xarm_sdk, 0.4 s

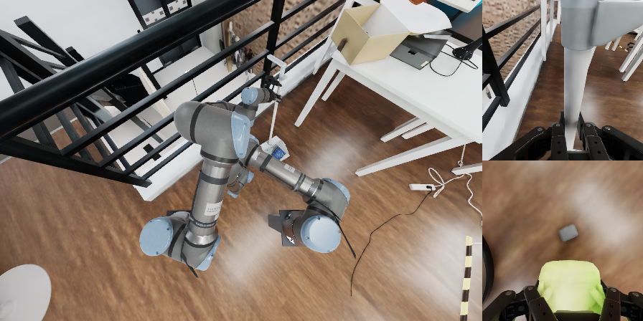R 380 39 45, 0 0 -100, -100 6 0, 71. L 752 -242 614, 52 -64 -56, -70 -70 14, 21. Camera 78 -7 1322, 33 0 -94, -1 -100 0
right.set_servo_cartesian([380.1, 38.7, 44.7, 179.9, 0.0, -93.3])
right.set_gripper_position(691)
left.set_servo_cartesian([752.2, -242.0, 613.6, 166.3, -54.7, -34.1])
left.set_gripper_position(199)

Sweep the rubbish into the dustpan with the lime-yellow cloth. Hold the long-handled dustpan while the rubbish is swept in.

right.set_servo_cartesian([383.1, 29.7, 13.2, 179.9, 0.0, -95.2])
right.set_gripper_position(592)
left.set_servo_cartesian([752.2, -241.9, 613.3, 166.3, -54.7, -34.1])
left.set_gripper_position(4)
